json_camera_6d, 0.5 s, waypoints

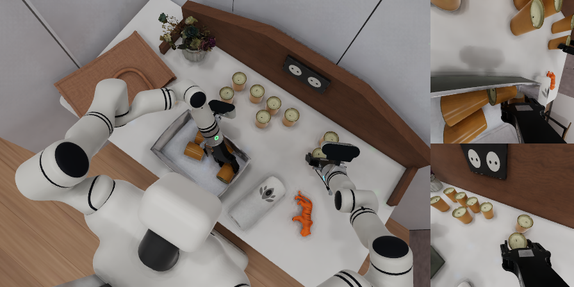R 350 47 1089, 7 -27 96, 99 12 -4, 61. L 44 78 1105, 31 66 69, 74 28 -61, 57. Camera 1118, -1 -27 -96
{"right": {"position": [0.350, 0.047, 1.089], "rotation": [0.101, -0.956, -0.277, 0.992, 0.117, -0.042], "gripper": 0.061}, "left": {"position": [0.044, 0.078, 1.105], "rotation": [0.594, -0.700, 0.396, 0.741, 0.283, -0.610], "gripper": 0.057}}

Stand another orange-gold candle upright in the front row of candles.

{"right": {"position": [0.350, 0.047, 1.089], "rotation": [0.101, -0.955, -0.279, 0.992, 0.117, -0.041], "gripper": 0.061}, "left": {"position": [0.045, 0.080, 1.106], "rotation": [0.593, -0.704, 0.392, 0.741, 0.286, -0.608], "gripper": 0.037}}
